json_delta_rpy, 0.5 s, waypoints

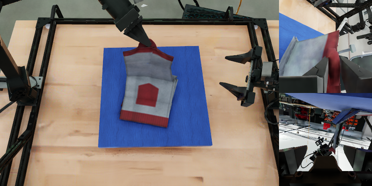R 29 -223 191, 25 97 -3, -96 25 -15, 80. L 41 20 319, -52 -65 -56, -70 -5 71, 12. Camera -309 22 801, 39 2 -92, 2 -100 -2

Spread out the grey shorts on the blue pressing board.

{"right": {"position": {"x": -0.1, "y": 0.0, "z": -0.1}}, "left": {"position": {"x": 20.8, "y": 0.7, "z": -24.8}, "rotation": {"roll": 0.3, "pitch": -0.7, "yaw": -0.1}, "grip": 0.00}}
